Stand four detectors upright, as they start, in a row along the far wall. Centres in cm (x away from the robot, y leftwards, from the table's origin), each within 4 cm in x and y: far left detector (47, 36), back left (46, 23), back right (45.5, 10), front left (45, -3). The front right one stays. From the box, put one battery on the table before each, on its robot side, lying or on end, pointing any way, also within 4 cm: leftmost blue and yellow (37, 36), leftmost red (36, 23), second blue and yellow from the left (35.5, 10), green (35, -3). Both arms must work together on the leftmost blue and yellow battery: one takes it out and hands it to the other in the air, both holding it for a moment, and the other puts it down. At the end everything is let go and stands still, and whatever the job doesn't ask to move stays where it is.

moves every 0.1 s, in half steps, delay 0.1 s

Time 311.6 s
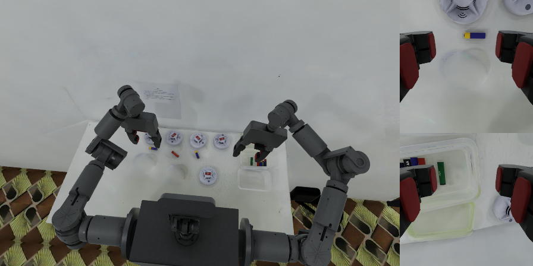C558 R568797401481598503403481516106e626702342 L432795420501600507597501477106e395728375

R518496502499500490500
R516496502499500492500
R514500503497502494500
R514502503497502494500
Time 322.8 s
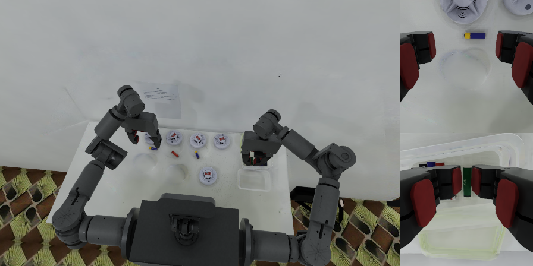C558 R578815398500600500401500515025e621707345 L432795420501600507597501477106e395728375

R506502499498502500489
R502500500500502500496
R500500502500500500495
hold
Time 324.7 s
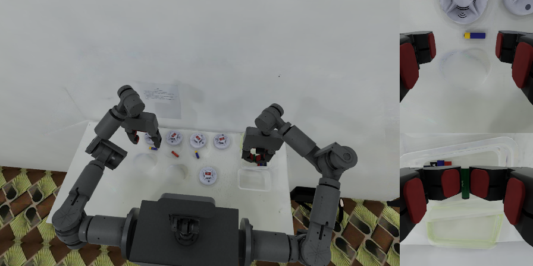C558 R579806398500600499401500516002e620703345 L432795420501600507597501477106e395728375

R498470498
R500470500
R500472500
R500472500
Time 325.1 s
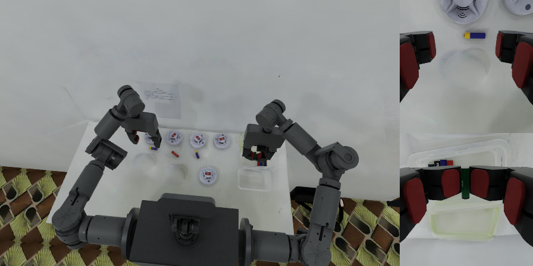C558 R579801398500600499401500516002e618701344 L432795420501600507597501477106e395728375

R500472500
R500484500
R500496500
hold
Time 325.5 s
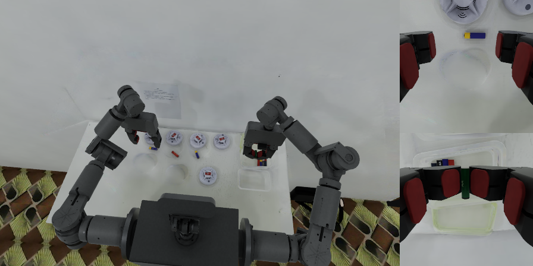C558 R579796398500600500401500515002e616698344 L432795420501600507597501477106e395728375

hold
R477502510504498498500e488502505
R419506532514494495500e447506517
R346510547524488494500e402512527
R295510544528484497500e374518526
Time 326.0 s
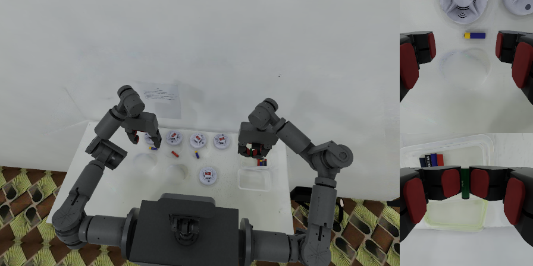C558 R568797403503600506401502513002e610699346 L432795420501600507597501477106e395728375

R293506524524484502500e377520516
R352504508516488502500e414514506
R438502500506494501500e462506502
R490500501
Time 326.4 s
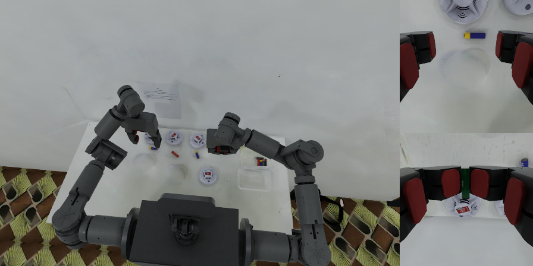C558 R533798406500598520400499503002e590702349 L432795420501600507597501477106e395728375

hold
hold
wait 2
R500510500
R498520500
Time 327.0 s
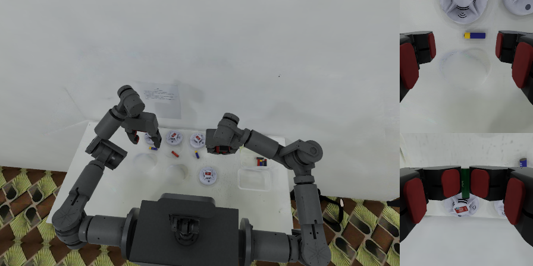C558 R533798406500598520400500503002e589703349 L432795420501600507597501477106e395728375

R500520500
R500518500
R500518500
R500516500
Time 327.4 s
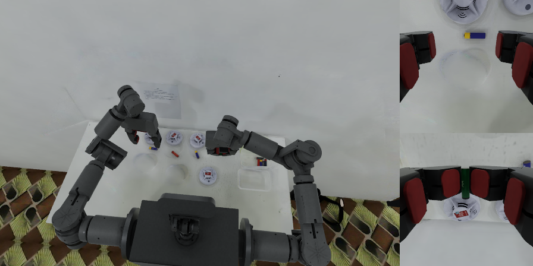C558 R533802406501598520400500503002e590704350 L432795420501600507597501477106e395728375

R500514500
R500512500
R500512500
R500510502
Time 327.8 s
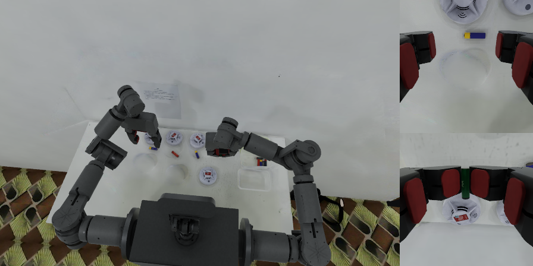C558 R533805406501598520400500503002e590706350 L432795420501600507597501477106e395728375

R500510500
R500510500
R500508500
R500506500
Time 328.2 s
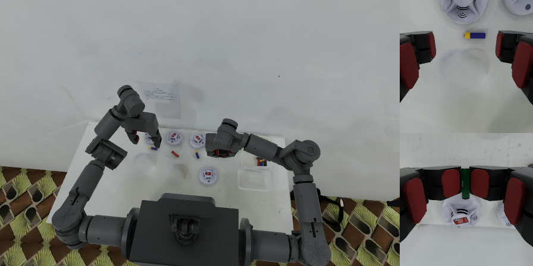C558 R533807406501598520400500503002e591707351 L432795420501600507597501477106e395728375

R500506500
R500506502
R500504502
R498504500
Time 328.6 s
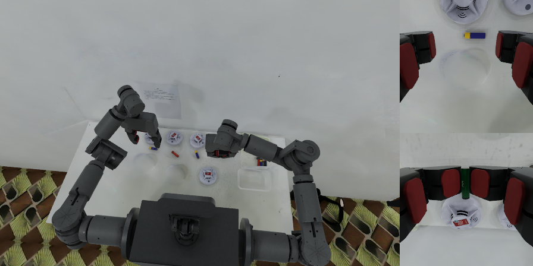C558 R533808406501598520400500503002e591708351 L432795420501600507597501477106e395728375

R498504500
R500506500
R500506500
R500504500
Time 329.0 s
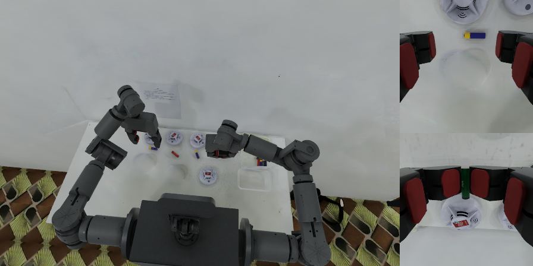C558 R533809406501598520400500504002e591708351 L432795420501600507597501477106e395728375

R500504500
R500504500
R500504500
R500506500
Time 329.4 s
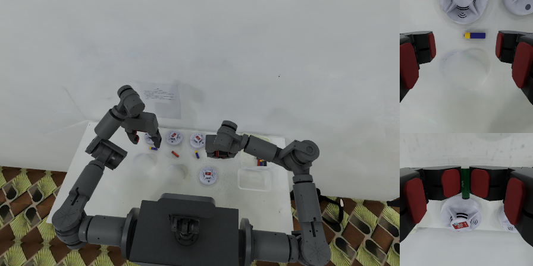C558 R533810406501598520400500503002e591709351 L432795420501600507597501477106e395728375

R500504500
hold
hold
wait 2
R500500500500502500540
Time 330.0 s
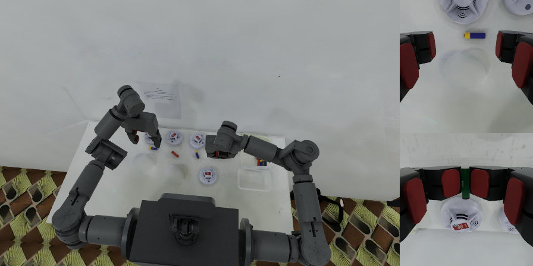C558 R533811406500598520400500504002e591709351 L432795420501600507597501477106e395728375

R498500500500502500540
R500500500500500500540
R500500502500500500540
R500500500500500500540
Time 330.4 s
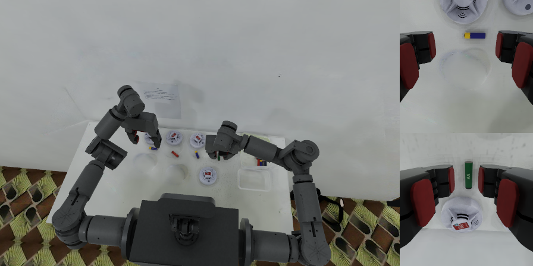C558 R533811406501598520400500504070e591709351 L432795420501600507597501477106e395728375

R500500500500500500526
R500500500500500500511
hold
hold
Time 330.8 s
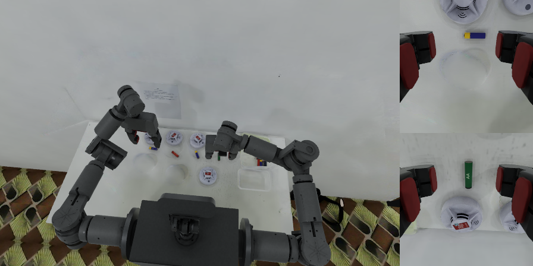C558 R533811407501598520400500504106e591709351 L432795420501600507597501477106e395728375

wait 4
R500488500
R500476500
R500472498
R500472498
R500472498
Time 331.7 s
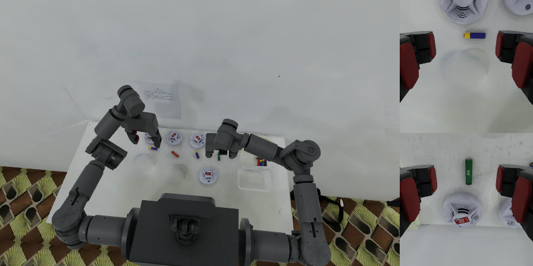C558 R533806407501598521400500504106e591707350 L432795420501600507597501477106e395728375

R500470498
R500470498
R500472498
R500472500
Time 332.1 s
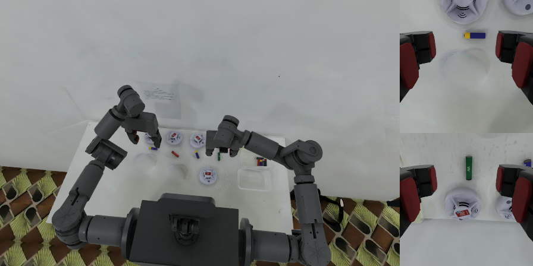C558 R533800406501598521400500504106e590704350 L432795420501600507597501477106e395728375

R500470500
R500478498
R500490498
hold
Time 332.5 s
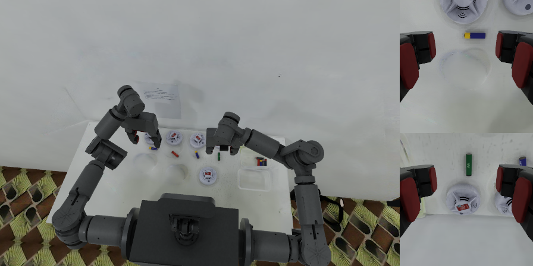C558 R533795406501598521400500504106e590701349 L432795420501600507597501477106e395728375

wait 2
R522490498e516490496
R581464488496500496500e559466488
R645434466492502497500e606440470
R681416441488502499500e642428448
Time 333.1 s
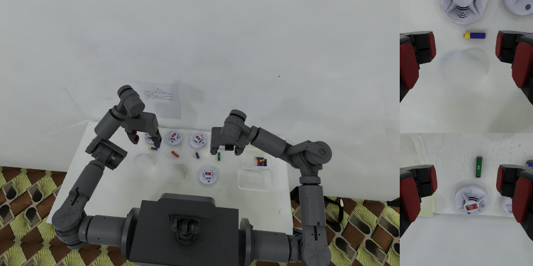C558 R543790404501598518400501504106e598696346 L432795420501600507597501477106e395728375

R673418413486502501500e644434430
R636434407486500503500e620450426
R584460432490500505500e579472446
R531484471e534490475
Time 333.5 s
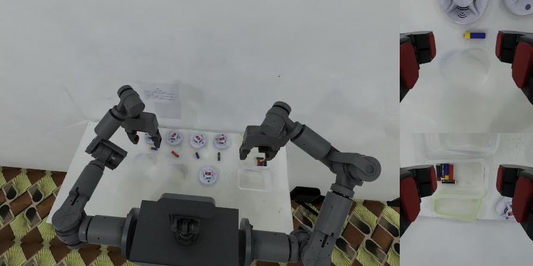C558 R575776388501600509400501504106e622685335 L432795420501600507597501477106e395728375

R505496493
hold
hold
hold
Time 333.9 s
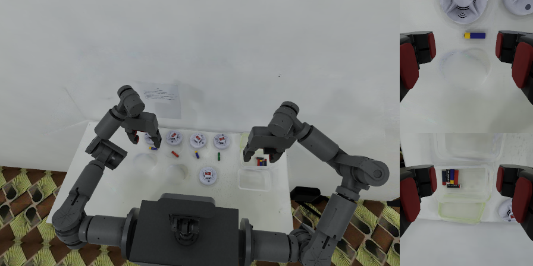C558 R578775386500600508400500504106e626684332 L432795420501600507597501477106e395728375

hold
hold
hold
hold
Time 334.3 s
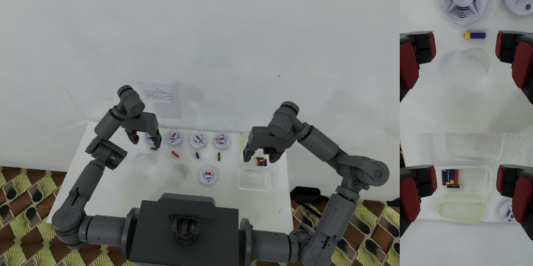C558 R578775386500600508400500504106e626684332 L432795420501600507597501477106e395728375

hold
hold
hold
hold
